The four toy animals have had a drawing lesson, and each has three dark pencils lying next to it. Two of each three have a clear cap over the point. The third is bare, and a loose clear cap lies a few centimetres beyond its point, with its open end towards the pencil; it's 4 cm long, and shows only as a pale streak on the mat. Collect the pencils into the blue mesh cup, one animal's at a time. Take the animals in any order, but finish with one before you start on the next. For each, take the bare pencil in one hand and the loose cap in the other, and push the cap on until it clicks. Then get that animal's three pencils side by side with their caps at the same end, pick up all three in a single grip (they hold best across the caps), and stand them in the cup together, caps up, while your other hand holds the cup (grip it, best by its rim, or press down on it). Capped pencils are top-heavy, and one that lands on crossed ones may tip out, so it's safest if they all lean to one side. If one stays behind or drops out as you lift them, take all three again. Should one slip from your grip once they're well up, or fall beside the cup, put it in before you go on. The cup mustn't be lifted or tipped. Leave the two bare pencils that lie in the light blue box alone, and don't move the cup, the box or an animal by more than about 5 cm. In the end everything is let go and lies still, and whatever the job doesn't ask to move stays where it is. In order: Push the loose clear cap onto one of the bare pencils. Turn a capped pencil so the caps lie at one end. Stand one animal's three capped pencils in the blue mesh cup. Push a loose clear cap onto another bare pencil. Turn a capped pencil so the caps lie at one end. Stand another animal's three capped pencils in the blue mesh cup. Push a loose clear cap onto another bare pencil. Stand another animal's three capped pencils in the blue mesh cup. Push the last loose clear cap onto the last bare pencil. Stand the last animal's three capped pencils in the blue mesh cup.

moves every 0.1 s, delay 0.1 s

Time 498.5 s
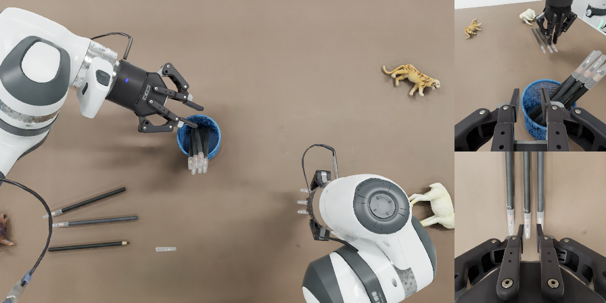C583 R545714250498600500494500400019e595584164 L488689291583548470467499406031e411609202

R500502503 L508506508
R500502502 L506504508
L506504509
L506504509
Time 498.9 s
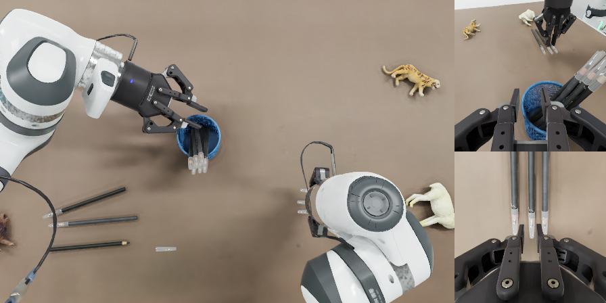C583 R545715251500600500493500400019e595584165 L489690290583547470466499406031e411610203

R501499499 L506504509
R501498499 L505505507
R501499499 L504505505
L503504504
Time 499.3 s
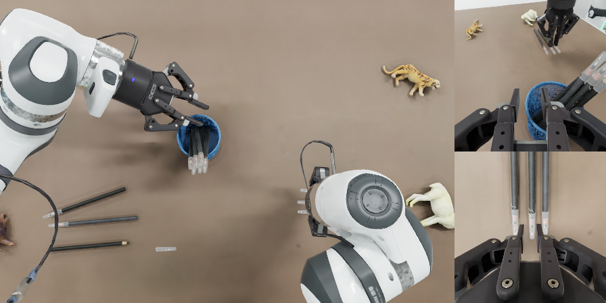C583 R545715251500600500493500400019e595584166 L490691292583547471467500405031e411611203

L501502502
hold
hold
L499498499
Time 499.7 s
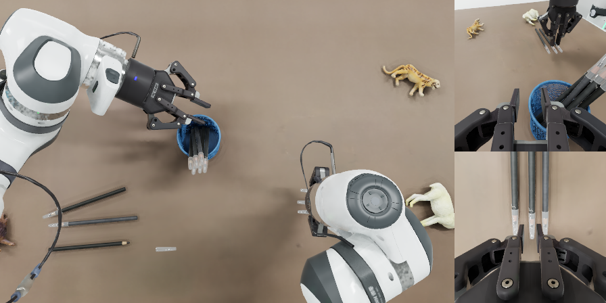C583 R545715251500600500493500400019e595584166 L491692293583547471468499405031e412612204

L499498499
L499498499
L499499499
L499499499
L499499498
L499499498
L499499498
L499499498
L499499498
L499499498
L499499498
L499499498
R501501499500500500540 L500501498
R501502499500500500540 L501504498
R501505499500500500540 L502508498
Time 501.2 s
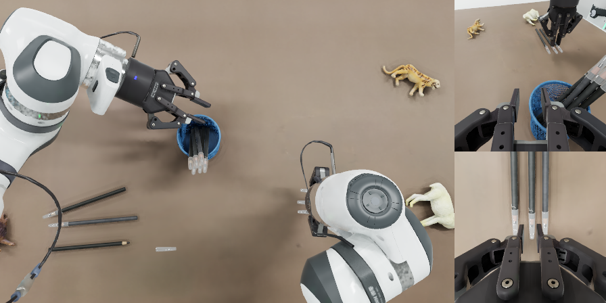C583 R545715251500600500493500400026e595584166 L491692293583547471468499405031e412612204

R501507499500500500540 L503512497
R500509500501500500527 L504516497
R499511501501500500515 L506519498
R498513502 L505517500
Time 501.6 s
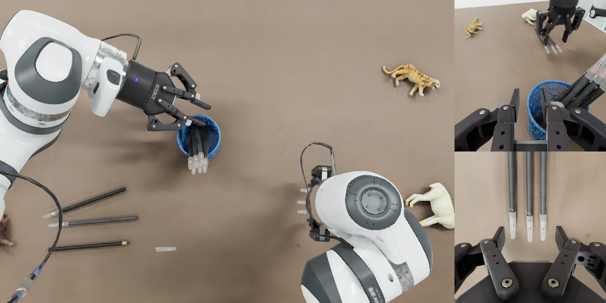C583 R546716250501600499494499400070e595584166 L491693292583547471468498405031e412612204

R497514503 L505514501
R496516504 L504511502
R495517504 L503508502
R494515505 L503507502
